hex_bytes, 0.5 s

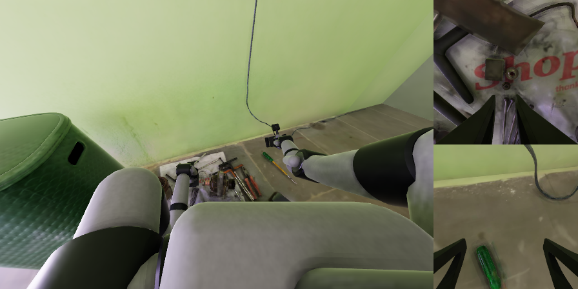R 401 596 627, 13 67 73, 98 -22 3, 89. L -155 708 358, -2 97 23, 100 1 5, 22. Base. Camera 750, 0 71 70, 100 0 0

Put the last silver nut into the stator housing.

8008008008008008000267BF81786C7DF7B37FFBF1800800800
